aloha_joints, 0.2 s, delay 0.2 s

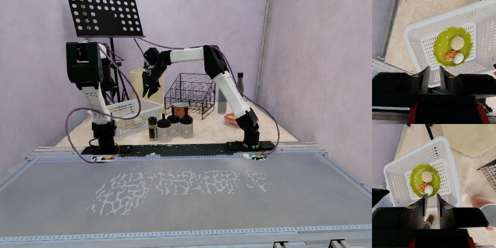R joints 56 126 121 -39 5 29, 324 175 170, 46 54 -70, 49 -81 -30, 23. L joints 7 59 59 -59 -8 -22, 223 344 172, 47 19 -86, 50 -86 9, 24. Camera -816 3 429, 93 -3 -36, -4 -100 -1
[0.126, 1.033, 1.027, -1.033, -0.138, -0.390, 0.28, 0.975, 2.196, 2.107, -0.680, 0.093, 0.507, 0.27]

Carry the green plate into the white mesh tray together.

[0.125, 1.029, 1.038, -1.054, -0.124, -0.403, 0.28, 0.971, 2.201, 2.100, -0.680, 0.099, 0.517, 0.27]
